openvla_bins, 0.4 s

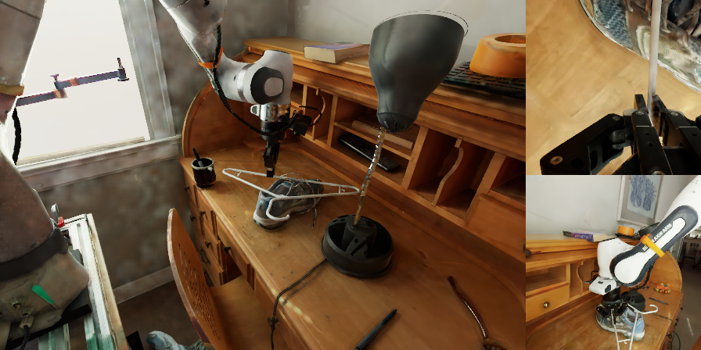R 24 -8 872, -5 90 43, -24 40 -88, 6. Camera 547, 0 -85 -53

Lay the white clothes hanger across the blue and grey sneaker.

128 128 128 128 128 127 0
